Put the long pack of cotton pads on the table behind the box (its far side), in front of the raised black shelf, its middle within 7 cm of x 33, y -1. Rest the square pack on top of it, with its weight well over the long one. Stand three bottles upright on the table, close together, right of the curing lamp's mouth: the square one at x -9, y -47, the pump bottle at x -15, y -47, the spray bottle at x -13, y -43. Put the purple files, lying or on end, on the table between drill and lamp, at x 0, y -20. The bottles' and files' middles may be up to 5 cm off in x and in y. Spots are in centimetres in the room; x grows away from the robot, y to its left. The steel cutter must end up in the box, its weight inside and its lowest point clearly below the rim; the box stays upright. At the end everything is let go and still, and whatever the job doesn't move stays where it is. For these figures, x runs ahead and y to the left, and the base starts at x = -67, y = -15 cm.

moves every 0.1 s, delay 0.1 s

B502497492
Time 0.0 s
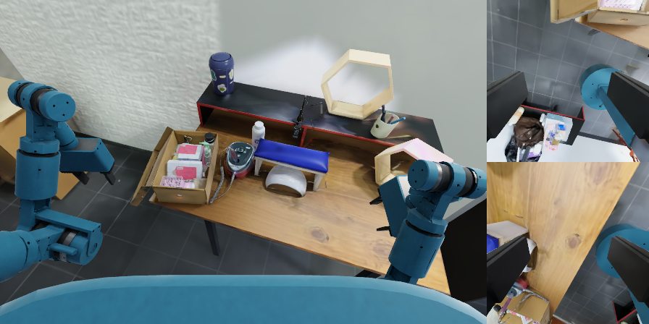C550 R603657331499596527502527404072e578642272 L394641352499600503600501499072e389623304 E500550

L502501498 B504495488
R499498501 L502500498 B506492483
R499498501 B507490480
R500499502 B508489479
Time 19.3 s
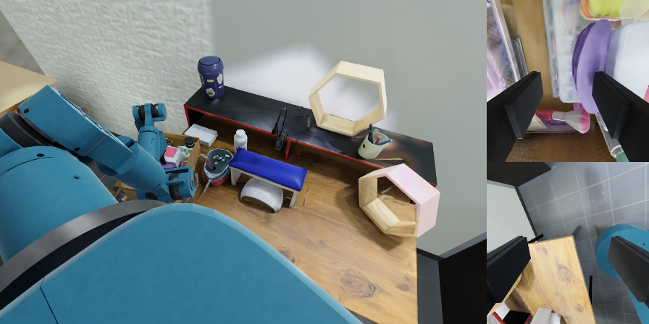C550 R638661233518596520436527428072e580646207 L409706412500600501524499597045e434644343 E543550

L502500507
L501500505
L500504502
L500509501
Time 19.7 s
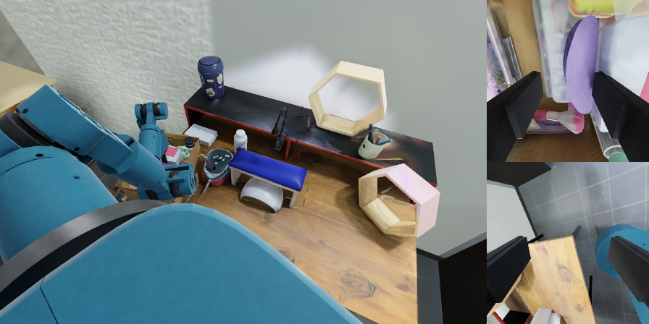C550 R638661233518596520436527428072e580646207 L410706415500600501524499597045e434643344 E543550

L500510500
L500510499
L500506499500500500470
L500501499500500500470
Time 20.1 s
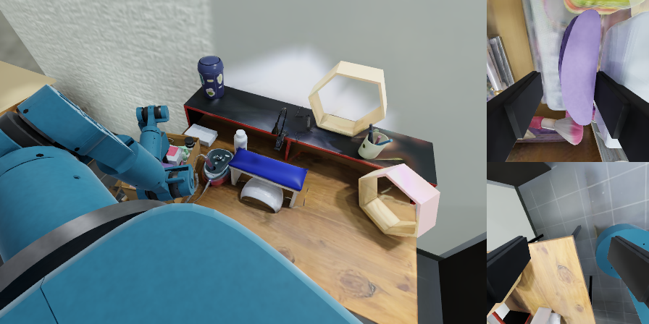C550 R638661233518596520436527428072e580646207 L410710415500600501524499597038e433644344 E543550

L500500500500500500482
L500500500500500500493
L500499500500500500493
L500500500500500500493
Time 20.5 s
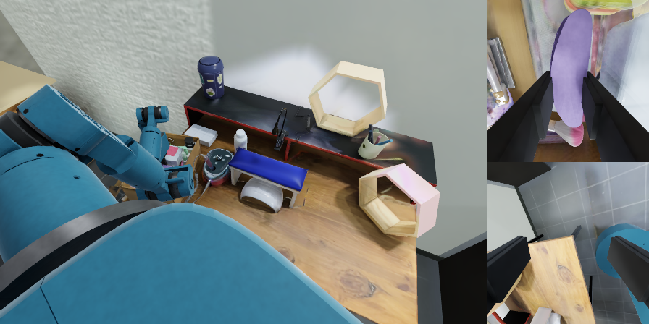C550 R638661233518596520436527428072e580646207 L410710415500600501524499597022e433644344 E543550

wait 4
L500490499
L499481497
L502468494499501500490
L505457490498502500490
L515454483497505501504
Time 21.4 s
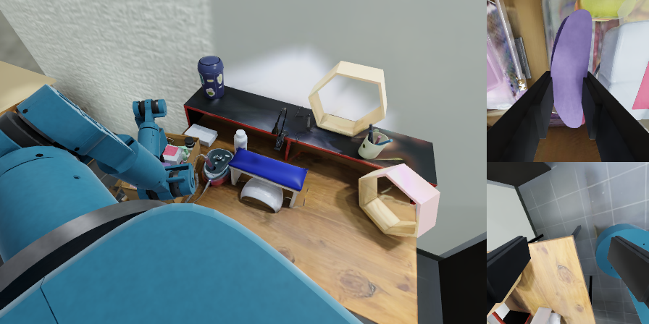C550 R638661233518596520436527428072e580646207 L410700412500600499525501597022e434643345 E543550

L523455477495507502500
L519468483495506501490
L513480490497504501490
L506490495
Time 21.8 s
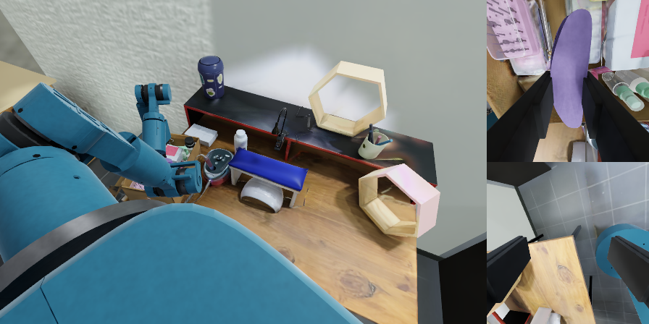C550 R638661233518596520436527428072e580646207 L417684404498600492532508594022e439642346 E543550

L502498499
hold
hold
L507499495499504500490
L515499489498509501490
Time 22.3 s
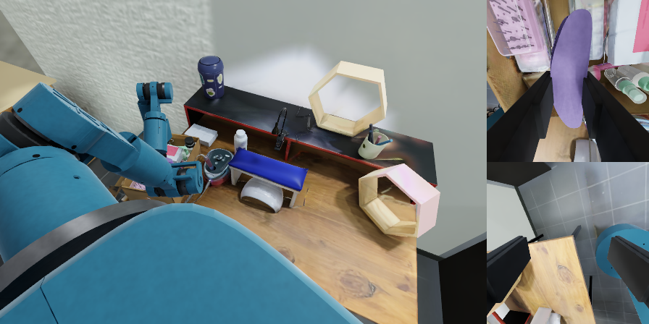C550 R638661233518596520436527428072e580646207 L418683403497600492534509594022e440642346 E543550

L530499478496517503490
L543499469494524505490
L550502467494529504490
L553503467495531503490
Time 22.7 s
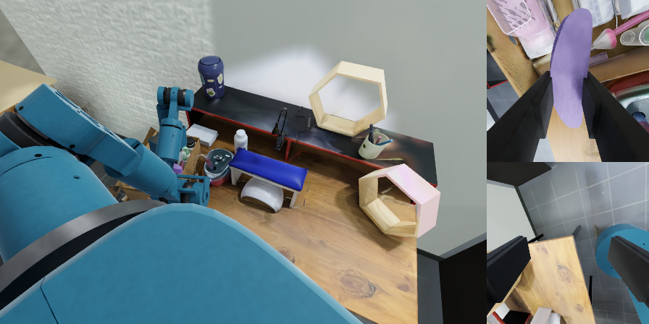C550 R638661233518596520436527428072e580646207 L433682393489599487559517579022e446644339 E543550

L552508473497533500490
L551513479498535497490
L547517486500534494490
L545519492501533491490
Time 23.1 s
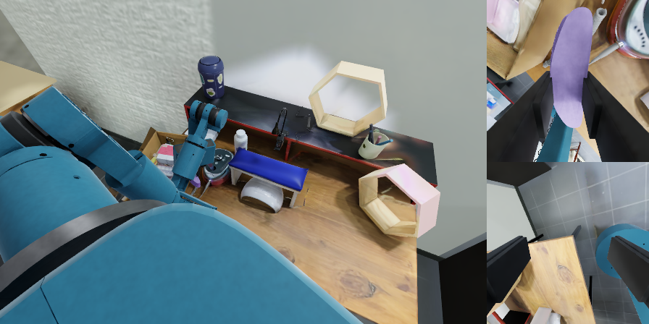C550 R638661233518596520436527428072e580646207 L457687383485599492593517534022e450649327 E543550

L542520494502532491490
L541521494502533491490
L536531499501529492490
L531541504501524493490
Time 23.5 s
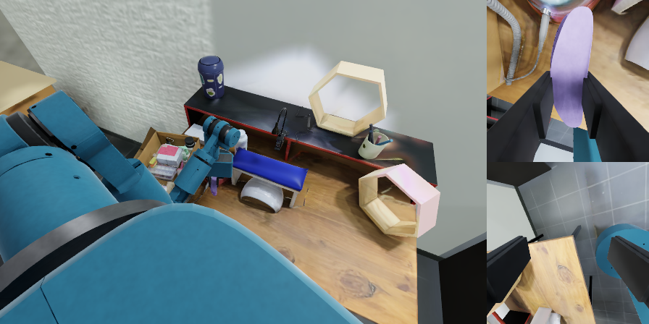C550 R638661233518596520436527428072e580646207 L473696381496600499600504493022e447651321 E543550

L516545507501512497490
L503546510500502500504
L499534506500500500490
L498520501500500500493
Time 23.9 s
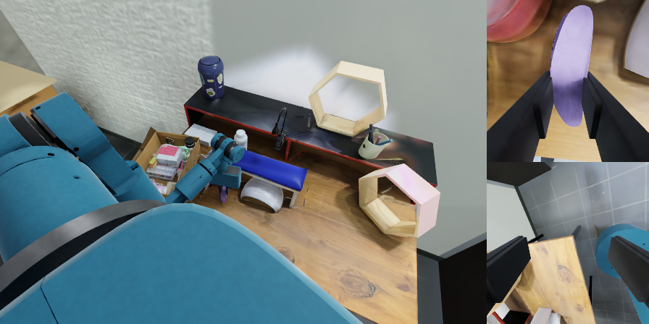C550 R638661233518596520436527428072e580646207 L480714384501600501597499477022e442652321 E543550

L499509499499500500522
L499502500499500500522e496500504
L500500500500500500513
hold
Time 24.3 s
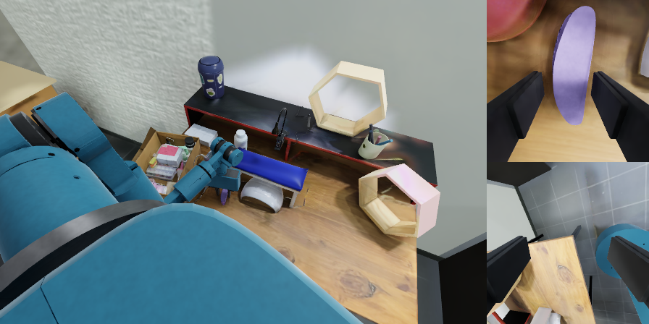C550 R638661233518596520436527428072e580646207 L480718385501600500597499477043e440652321 E543550

hold
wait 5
L499490499
L499481497
L497464494501500501500
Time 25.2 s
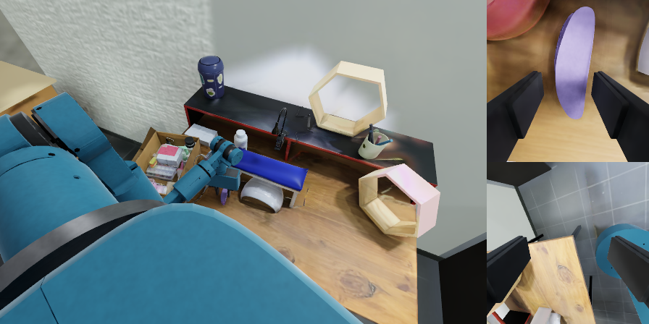C550 R638661233518596520436527428072e580646207 L479715384501600500597499477043e440652321 E543550

L493449492501500502500
L482447493502500505500
L472448495503501508500
L462454500503501509500
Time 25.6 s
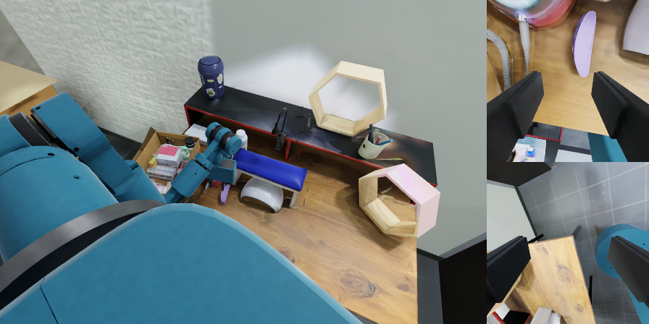C550 R638661233518596520436527428072e580646207 L472695380494600501597506477043e441652323 E543550

L456459505503500509500
L451470516501499505500
L450479526500499500500
L449487534500499496500
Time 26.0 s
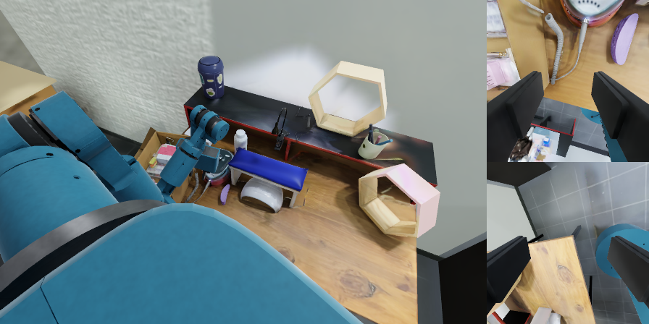C550 R638661233518596520436527428072e580646207 L453681384485599503596516477043e436650331 E543550

L450494538499499493500e474491522
L460501545499498493490e481488525
L471507552499498493490
L485513554499500495495
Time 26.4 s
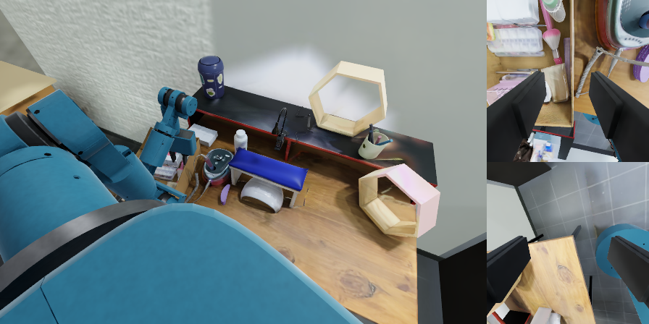C550 R638661233518596520436527428072e580646207 L436680402494600502597506477037e426646341 E543550

L497516554499500497500
L502512539499501498500
L501506524
L501503511
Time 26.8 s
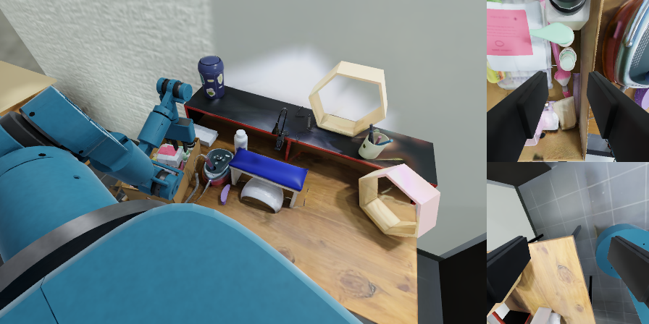C550 R638661233518596520436527428072e580646207 L434686422499600500597501477035e423639353 E543550

L500500503
hold
hold
L501510501500499499500
L502519503500499498500
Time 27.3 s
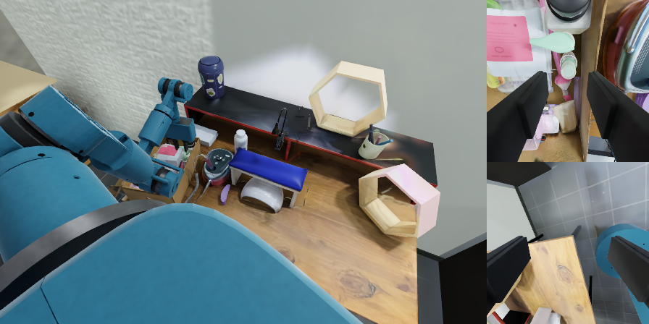C550 R638661233518596520436527428072e580646207 L434687423499600501597501477035e422639354 E543550

L501525501
L500529500
L500526498
L499522498
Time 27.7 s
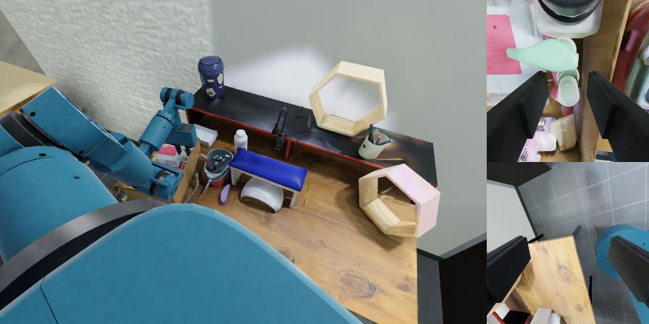C550 R638661233518596520436527428072e580646207 L435697424501600501598499478035e422640352 E543550

L499512499500500500478
L500503499500500500478
L500499500500500500489
L500499500500500500493
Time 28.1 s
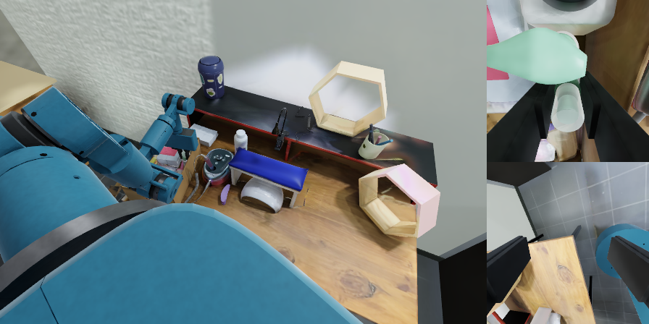C550 R638661233518596520436527428072e580646207 L435701424501600501598499478021e422641351 E543550

L500500500500500500493
L500500500500500500493
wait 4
L500491500
L500483500
L500467501
L500453501
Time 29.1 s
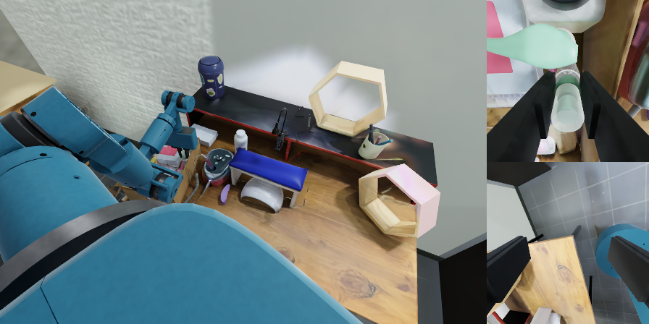C550 R638661233518596520436527428072e580646207 L435697423501600500597499477021e422640352 E543550

L501444502
L501439502
L501453503
L501468503
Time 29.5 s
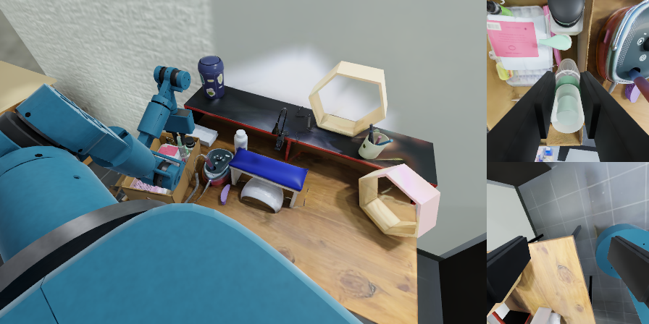C550 R638661233518596520436527428072e580646207 L435672424501600501597499477020e424635359 E543550

L500484501
L500495502
hold
hold
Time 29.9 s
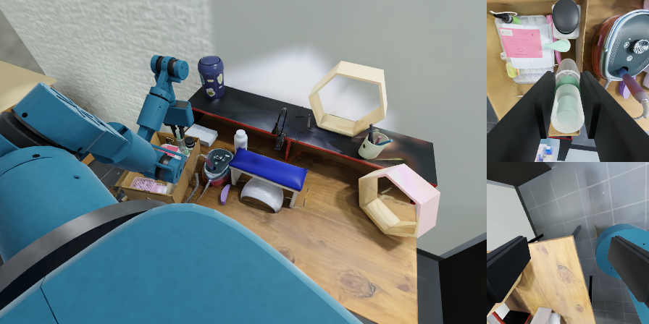C550 R638661233518596520436527428072e580646207 L435668424501600501597499477020e425633362 E543550

L510497498
L519494496500502500490
L538489492500505500490
L553485489500506500490
L561483487500507500490
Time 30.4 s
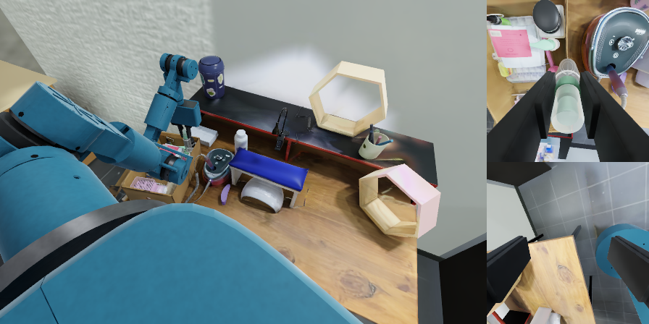C550 R638661233518596520436527428072e580646207 L446665421500600500596500474020e432633362 E543550

L562484485500508500490
L561487477500508500490
L558490470500508500490
L554494463500509500490
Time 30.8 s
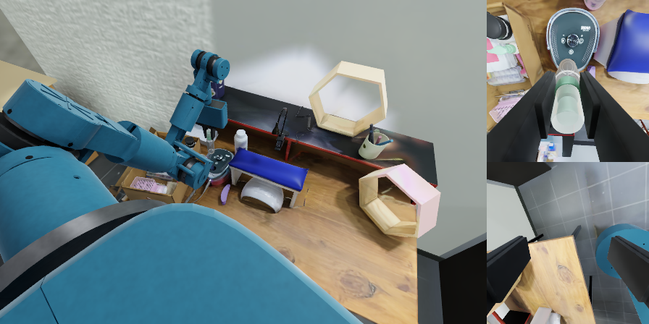C550 R638661233518596520436527428072e580646207 L471659412500600500593500463020e448631360 E543550

L550497457500508500490
L548500453500508499490
L546502452500509499490
L545506452500508500490
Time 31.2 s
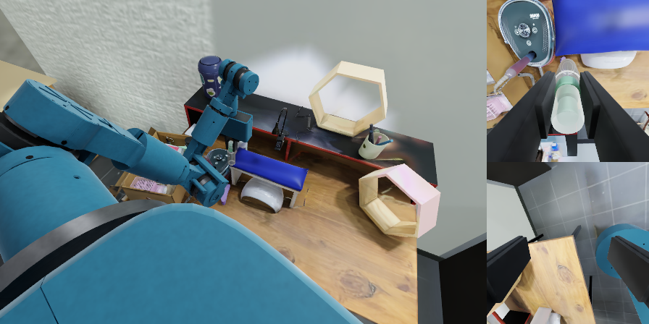C550 R638661233518596520436527428072e580646207 L492658394500600501588500452020e462634350 E543550

L545508452500508500490
L545511452499508500490
L544514452499507500490
L543518452500507500490e508507476
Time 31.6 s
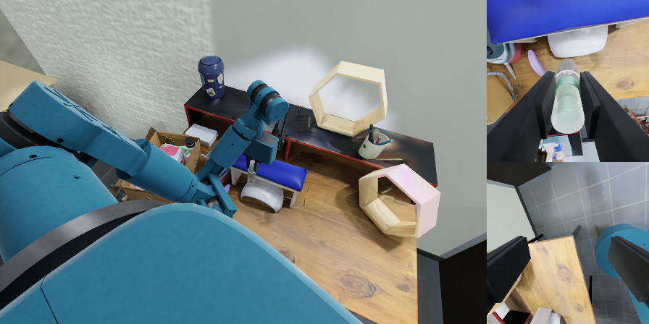C550 R638661233518596520436527428072e580646207 L511662374500600500582500443020e472637336 E543550

L542521453500508500490e504506481
L537529457500507500490
L536534460500506500490
L522548473499504501490e487510494
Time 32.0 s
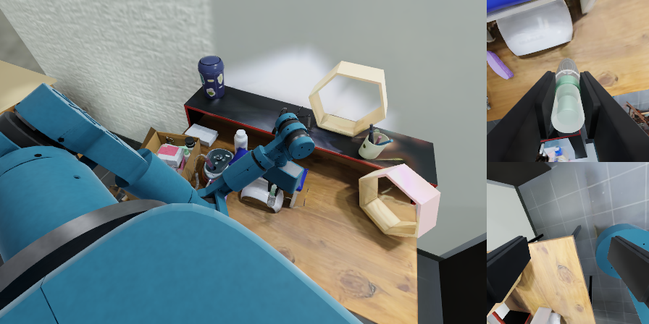C550 R638661233518596520436527428072e580646207 L530675353500600501575500434020e473641327 E543550

L510559486e475512506
L500556497
L498548498
L498532499
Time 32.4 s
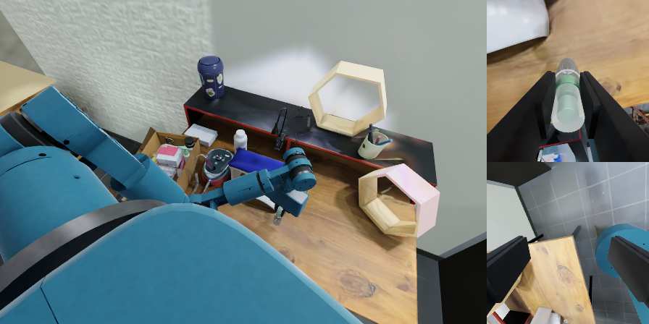C550 R638661233518596520436527428072e580646207 L534695349501600500575499433020e467644326 E543550

L497519499e489501512
L499508500500501500522e492500513
L498501503501501500522
L500499501500500500513
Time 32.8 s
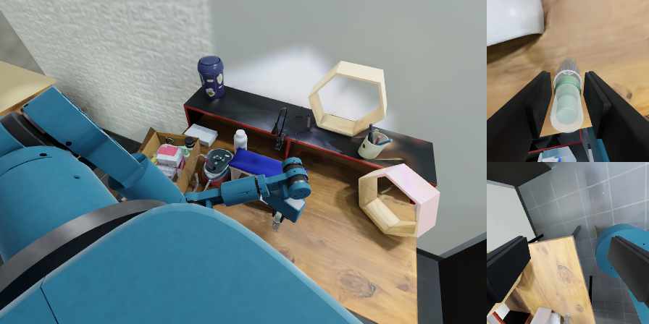C550 R638661233518596520436527428072e580646207 L533702349500600500574500433035e464645328 E543550

hold
hold
hold
hold
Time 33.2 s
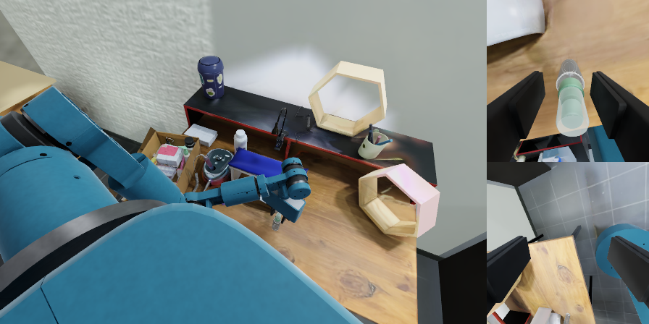C550 R638661233518596520436527428072e580646207 L533702349500600500574500433041e464645328 E543550

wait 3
L500490500
L500481500
L501462500
L500446500e512488516
L489448512501498499500e503489524
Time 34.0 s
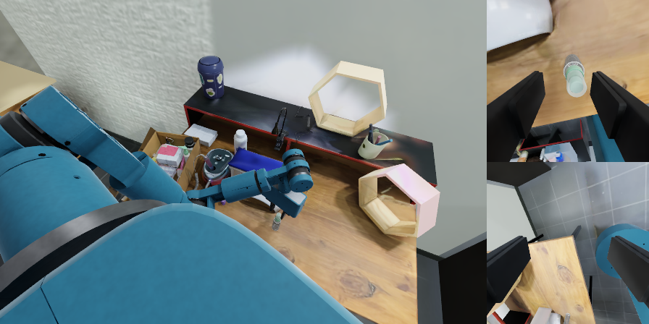C550 R638661233518596520436527428072e580646207 L532691349499600499574500433041e466644330 E543550

L475456526501496499500
L463471535500494500500
L457482541501493500500
L454486543501492500500
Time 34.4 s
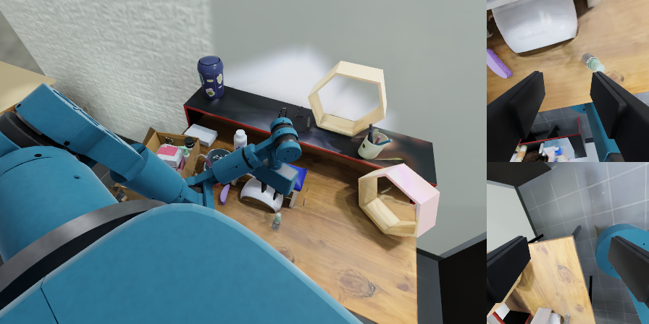C550 R638661233518596520436527428072e580646207 L521674360500600500578500438041e463641339 E543550

L454487543500492500500
L454489543500492500500
L454490544501492500500
L454492545501493500500
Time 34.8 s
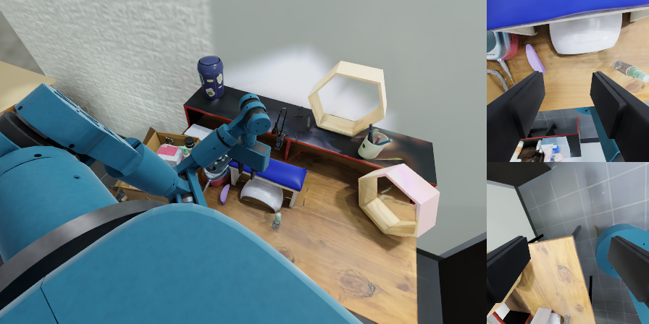C550 R638661233518596520436527428072e580646207 L501670378500600500585500447041e451640349 E543550

L454493545500492500500
L454494545500492500500
L454495545500492500500
L454499545500492500500
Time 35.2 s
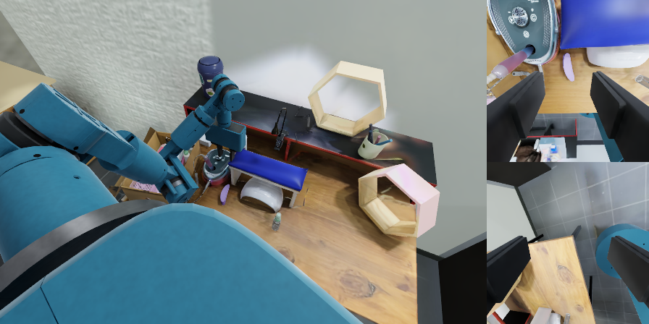C550 R638661233518596520436527428072e580646207 L480667400500600500591500458041e436636359 E543550

L454501546501492500500e474489514
L454507545501492501510e475490512
L456513543500493500510
L456518542500494500500
